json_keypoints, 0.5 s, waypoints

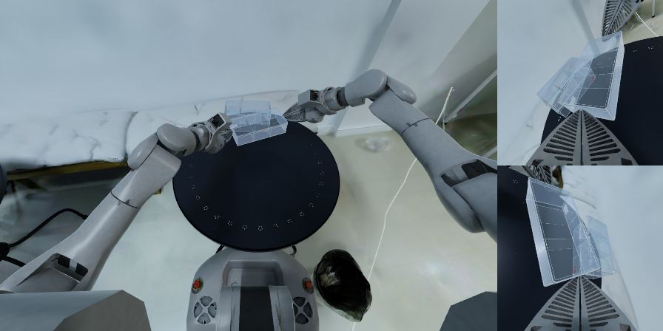R 686 -126 153, 46 56 -69, 84 -1 54, 0. L 601 95 146, 73 -35 -59, -66 -60 -46, 0. Base. Head 0 54. Camera 48 24 685, 59 0 -80, 0 -100 1
{"right": {"points": [631.0, -193.1, 236.0, 677.5, -126.1, 147.5, 694.3, -126.3, 158.3]}, "left": {"points": [513.3, 136.7, 217.4, 594.0, 89.3, 141.7, 607.2, 101.3, 150.8]}, "base": [0.0, 0.0, 0.000], "head": [0.000, 0.943]}

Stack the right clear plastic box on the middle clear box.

{"right": {"points": [663.6, -177.7, 256.8, 716.4, -115.9, 167.8, 733.0, -117.7, 178.7]}, "left": {"points": [578.0, 154.0, 237.1, 658.7, 106.7, 161.3, 671.9, 118.6, 170.5]}, "base": [-0.1, 0.0, 0.001], "head": [0.000, 0.941]}
